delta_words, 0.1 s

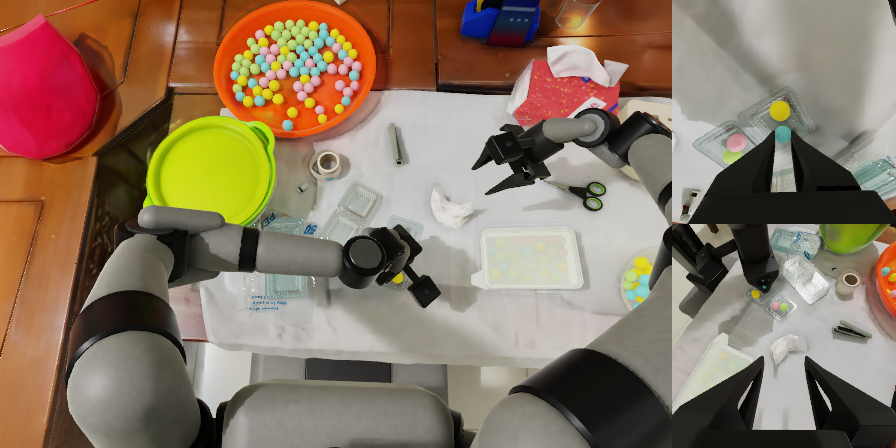R 236 761 307, -62 74 -26, -38 0 93, 49. L 63 876 173, -2 100 -3, -77 -3 -64, 19. Camera 907, -4 96 28, 100 4 0

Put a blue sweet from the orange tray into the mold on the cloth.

R right 0 open 1 L right 5 up 3 away 5 tipaway 1 cw 1 close 12
